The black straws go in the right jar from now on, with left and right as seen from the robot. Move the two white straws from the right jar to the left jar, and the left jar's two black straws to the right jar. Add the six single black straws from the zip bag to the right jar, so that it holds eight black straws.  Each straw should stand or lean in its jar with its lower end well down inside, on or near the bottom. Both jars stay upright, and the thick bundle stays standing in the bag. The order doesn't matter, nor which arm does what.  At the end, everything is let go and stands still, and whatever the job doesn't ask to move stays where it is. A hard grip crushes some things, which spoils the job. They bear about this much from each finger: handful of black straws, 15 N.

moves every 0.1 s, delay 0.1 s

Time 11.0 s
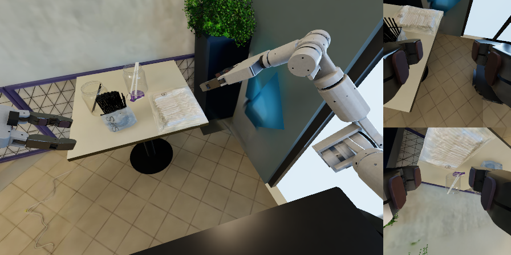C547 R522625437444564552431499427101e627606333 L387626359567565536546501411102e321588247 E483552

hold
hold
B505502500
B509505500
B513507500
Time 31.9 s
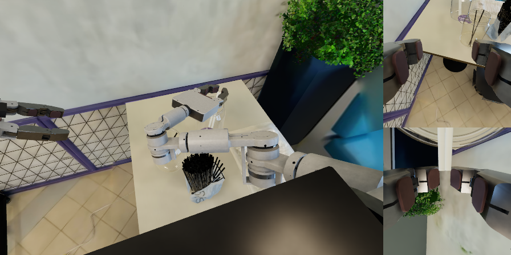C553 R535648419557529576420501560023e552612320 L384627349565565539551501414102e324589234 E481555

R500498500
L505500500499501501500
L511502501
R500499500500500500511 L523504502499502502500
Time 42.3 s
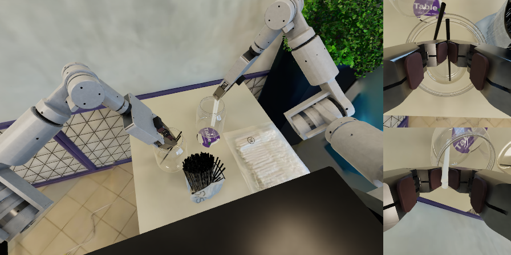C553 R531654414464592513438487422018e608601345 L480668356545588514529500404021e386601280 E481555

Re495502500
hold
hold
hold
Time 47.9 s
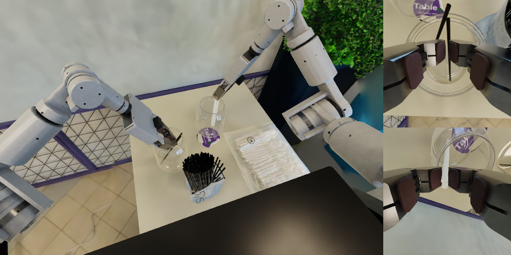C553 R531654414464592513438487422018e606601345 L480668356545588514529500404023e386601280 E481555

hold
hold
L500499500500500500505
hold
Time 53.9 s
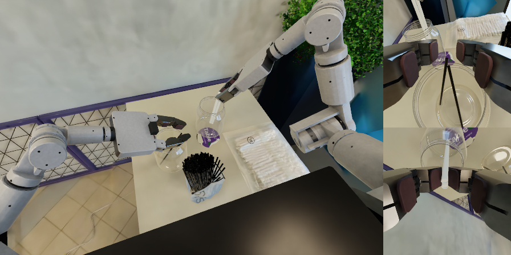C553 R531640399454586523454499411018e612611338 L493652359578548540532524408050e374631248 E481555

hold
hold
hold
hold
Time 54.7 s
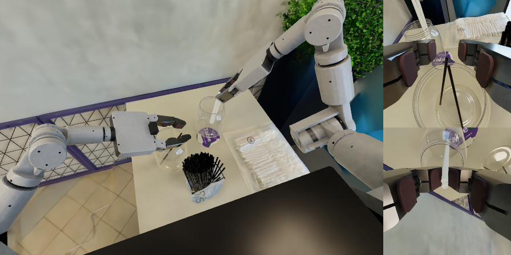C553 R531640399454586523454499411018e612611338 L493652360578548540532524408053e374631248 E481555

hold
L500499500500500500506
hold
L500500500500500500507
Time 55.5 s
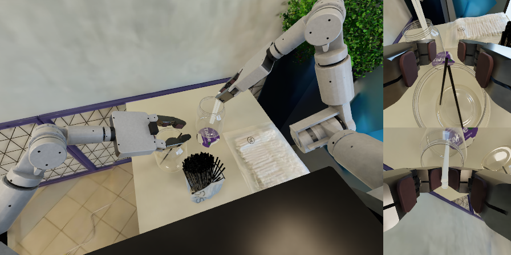C553 R531640399454586523454499411018e612611338 L493652360578548540532524408052e374631248 E481555

L500499500500500500507
hold
hold
hold
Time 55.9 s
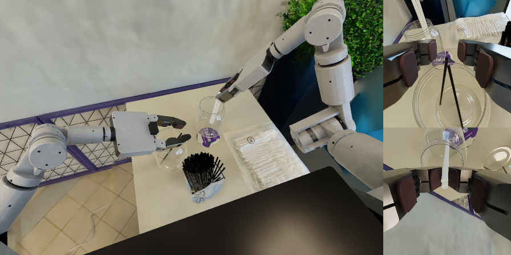C553 R531640399454586523454499411018e612611338 L493652360578548540532524408051e374631248 E481555

hold
L500500500500500500508
hold
hold
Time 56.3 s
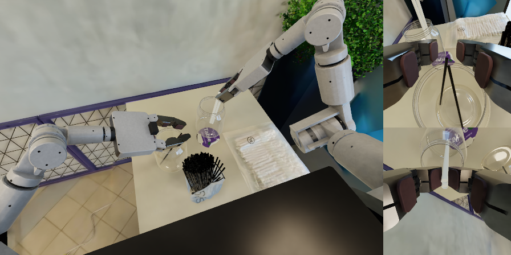C553 R531640399454586523454499411018e612611338 L493652360578548540532524408050e374631248 E481555

hold
hold
L500500500500500500507
hold
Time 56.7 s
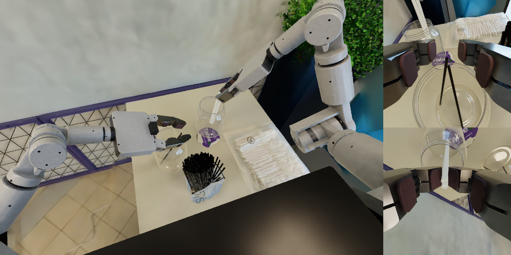C553 R531640399454586523454499411018e612611338 L493652360578548540532524408049e374631248 E481555

L501499500500500500505
hold
hold
L500500500500500500505
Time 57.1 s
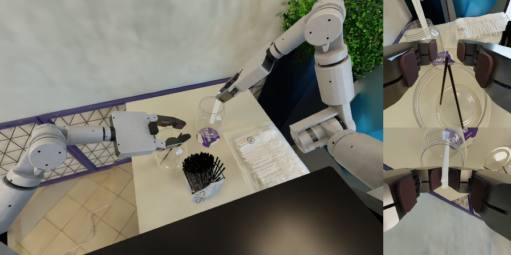C553 R531640399454586523454499411018e612611338 L493652360578548540532524408050e374631248 E481555

hold
L500499500500500500507
hold
hold
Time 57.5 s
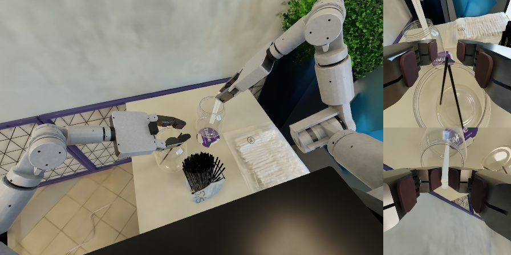C553 R531640399454586523454499411018e612611338 L493652360578548540532524408049e374631248 E481555

hold
hold
L500500500500500500507
hold
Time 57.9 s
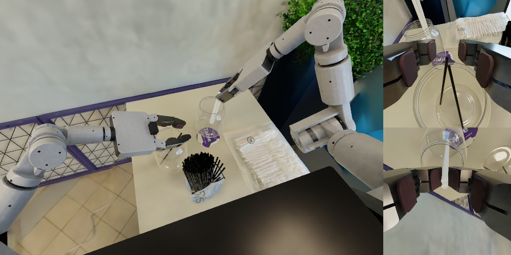C553 R531640399454586523454499411018e612611338 L493652360578548540532524408051e374631248 E481555

hold
hold
hold
L500500500500500500507
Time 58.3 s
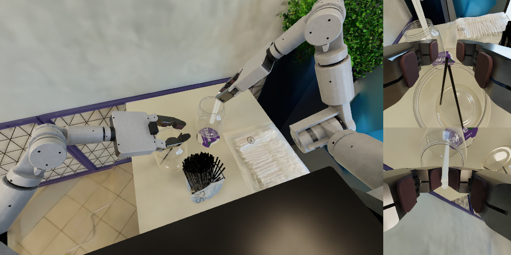C553 R531640399454586523454499411018e612611338 L493652360578548540532524408050e374631248 E481555

hold
L500500500500500500505
hold
hold
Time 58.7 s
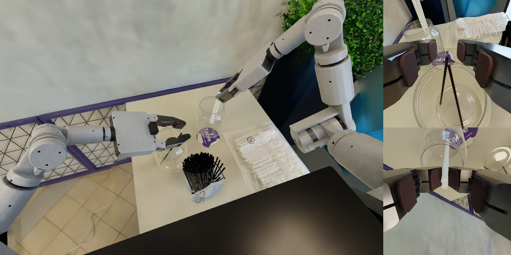C553 R531640399454586523454499411018e612611338 L493652360578549540532524408049e374631248 E481555

L500499500500500500506
hold
L500500500500500500506
hold
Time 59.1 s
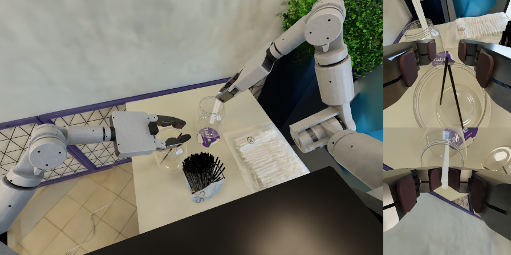C553 R531640399454586523454499411018e612611338 L493652360578549540532524408051e374630248 E481555

hold
hold
L499501500
L499502501
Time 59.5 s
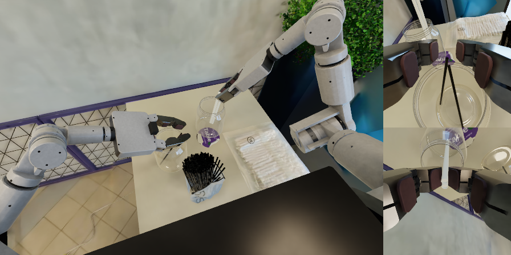C553 R531640399454586523454499411018e612611338 L493652360578549540532524408049e374631248 E481555

L499503501500500500492
L500504501499500500491
L500504501499500500513
L499502501
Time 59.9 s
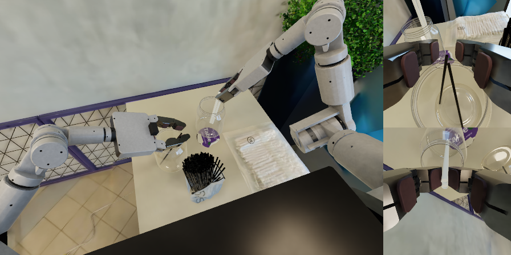C553 R531640399454586523454499411018e612611338 L492654360578549540532523408036e374631248 E481555

L499501501500500500508
L500502501500500500492
L499502502
L499501502500500500496e494496501
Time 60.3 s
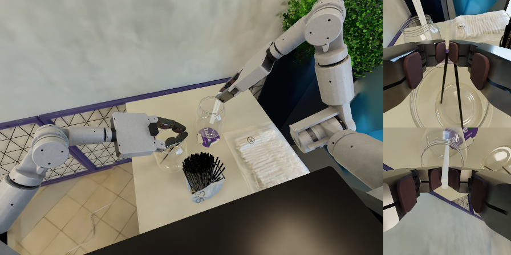C553 R531640399454586523454499411018e612611338 L492655360578549539532523408020e374631248 E481555

L499501502500500500483e493496502
hold
hold
hold
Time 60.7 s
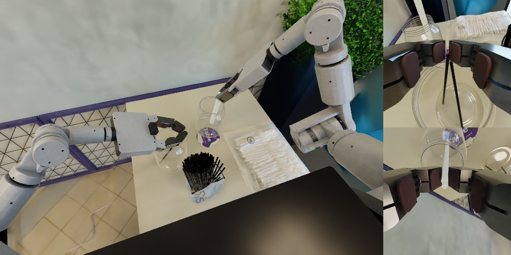C553 R531640399454586523454499411018e612611338 L492655361578549540532523408014e373630248 E481555

hold
L500500500500500500505
hold
hold
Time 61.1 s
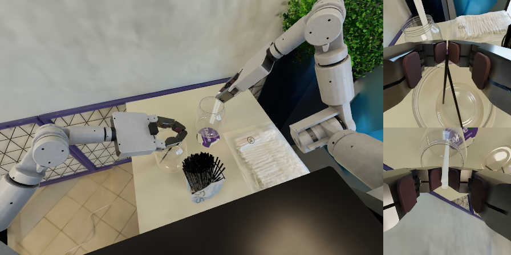C553 R531640399454586523454499411018e612611338 L492655361578549540532523408014e373630248 E481555

hold
L499499501500499500500
L499498502499498499500
L499497503497497498500
L498496504495495497500
L497495507494493496500
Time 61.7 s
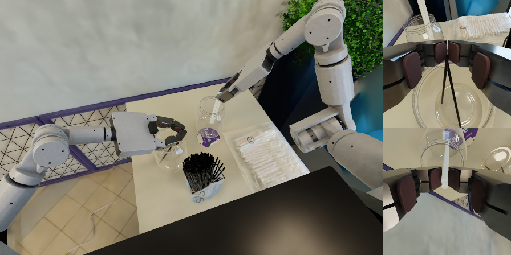C553 R531640399454586523454499411018e612611338 L491655362577549541536520409014e373630248 E481555

L496496508493492495500
L496496509492491494500
L496497509492491494500
L496498508492492494500e504502498
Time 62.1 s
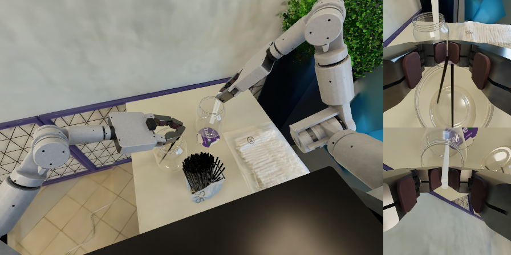C553 R531640399454586523454499411018e612611338 L490653366576548545548507412014e376632247 E481555

L496499507493493495500e503501498
L497500506495495497500
L498500505496496497500
L499500503498497498500
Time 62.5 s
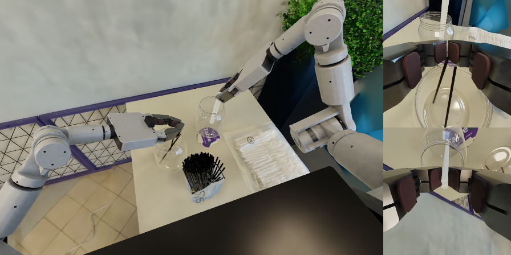C553 R531640399454586523454499411018e612611338 L488652368575547547556496417014e378633246 E481555

L499500501
hold
hold
hold
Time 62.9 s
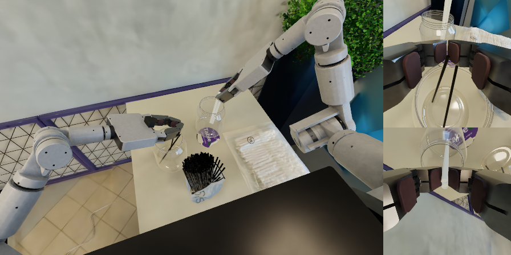C553 R531640399454586523454499411018e612611338 L488653369574547548557494418014e379633246 E481555

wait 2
L500500500499501501500
L500501500499503503505
L499500501500505504505
L499500501500506505507
L498500501500507507509
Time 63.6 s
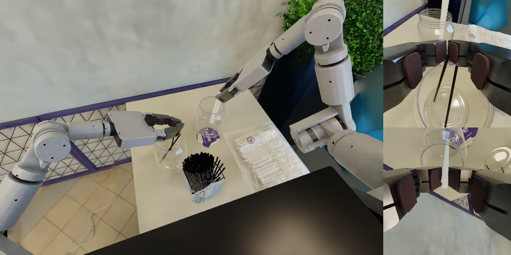C553 R531640399454586523454499411018e612611338 L488653369575550544553495416020e377630250 E481555

L498500501500507508508
L498499502499506509508
L499500502498506511506
L499499502498505513512
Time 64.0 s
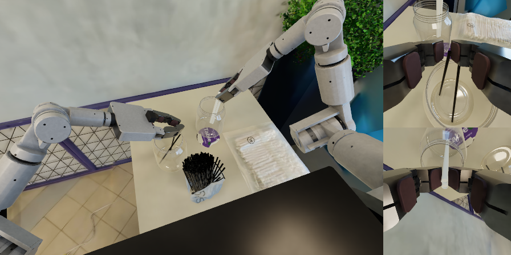C553 R531640399454586523454499411018e612611338 L487654369572560537545500411029e376621261 E481555

L499499501497504515500
L499499500496504516509
L499498500496504516500
L498499501496503516505
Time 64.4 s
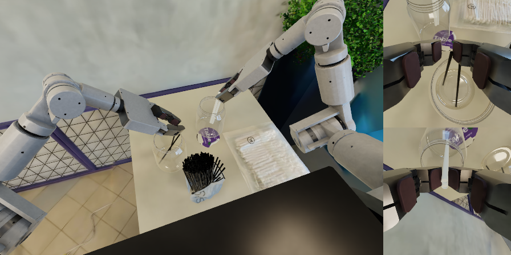C553 R531640399454586523454499411018e612611338 L487655369559575529540504408033e381606275 E481555

L498499500496502516500
L498499499496502516500
L499499499496502513500
L499500500497501511500
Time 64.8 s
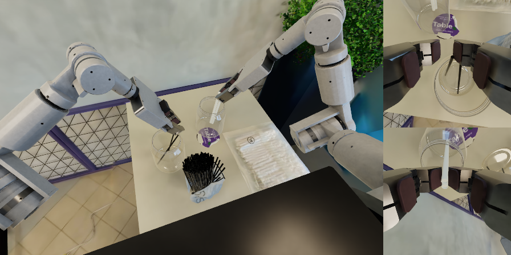C553 R531640399454586523454499411018e612611337 L486655369541588522536507407035e392591286 E481555

L499499500498501507500
L499499499499501504500
hold
hold
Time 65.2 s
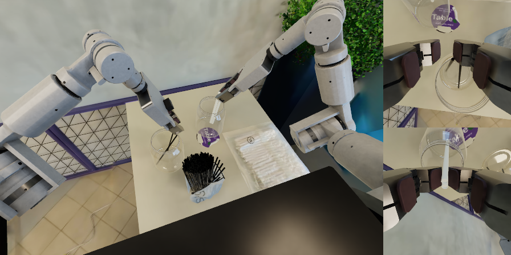C553 R531640399454586523454499411018e612611338 L486656369534592519534507406034e399583290 E481555

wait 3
L499499500499501500500
L500499499498502500500
L500498499498503499500
L500497499497505499500
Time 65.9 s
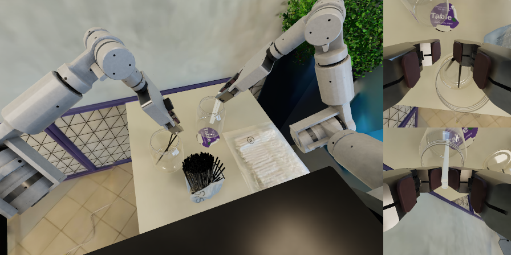C553 R531640399454586523454499411018e612611338 L485656368534593517532506406034e400581290 E481555

L500498499496506499500
L500497498496507498500
L499497498497507498500
L499498498498506499500
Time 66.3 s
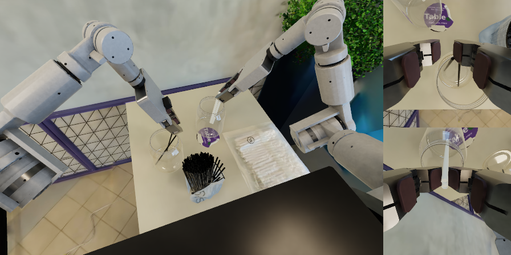C553 R531640399454586523454499411018e612611338 L484656367536593510524501403035e402577291 E481555

L498499498499505499500
L498499498500503500500
L497500498501502500500
L498500498
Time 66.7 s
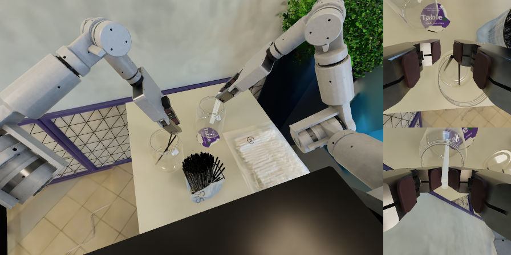C553 R531640399454586523454499411018e612611338 L484655367537592508518501402035e402575292 E481555

L497501498
L499500499501501500500
L499500499
hold
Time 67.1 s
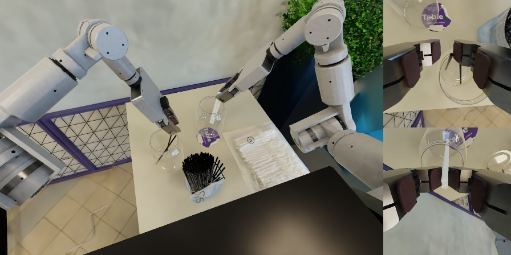C553 R531640399454586523454499411018e612611338 L483655367537592509517503402035e400576291 E481555

hold
hold
hold
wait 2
L500500500501499501500
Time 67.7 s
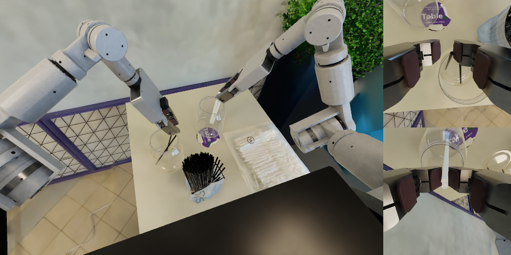C553 R531640399454586523454499411018e612611338 L482656367537592509517502401035e400577291 E481555

L499501499502497502500
L499501498503497503496
L499502498503497504500
L500502498503497503496
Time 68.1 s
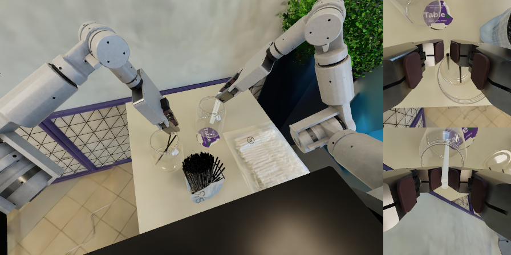C553 R531640399454586523454499411018e612611338 L482656366534593513520506402025e399579291 E481555

L500502497503497503500
L499502496502498502494
L500501496501498501500
L500501498e505508498
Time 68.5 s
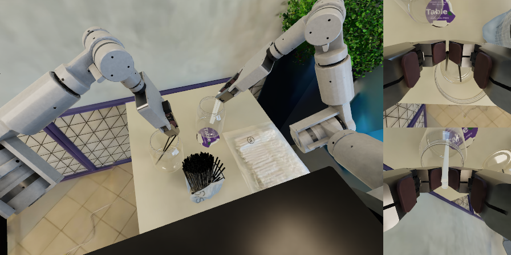C553 R531640399454586523454499411018e612611338 L482656365530594517524510403015e398582290 E481555

Le507507498
L502500499
hold
hold
